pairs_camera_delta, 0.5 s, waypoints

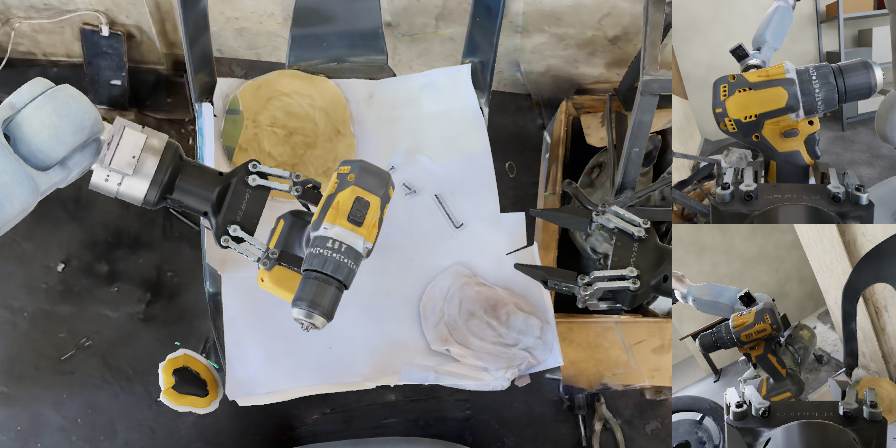R 192 15 1020, -95 -23 22, 31 -72 62, 72. L -2 18 1039, 92 36 18, -35 93 -9, 54. Camera 1291, 0 -25 -97

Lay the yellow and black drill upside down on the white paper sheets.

R: position x=+3 y=+4 z=+5 rotation rx=-0.8 ry=+0.7 rz=-0.3 grip=+1 | L: position x=+0 y=+6 z=+33 rotation rx=+13.4 ry=-7.2 rz=+13.3 grip=-41
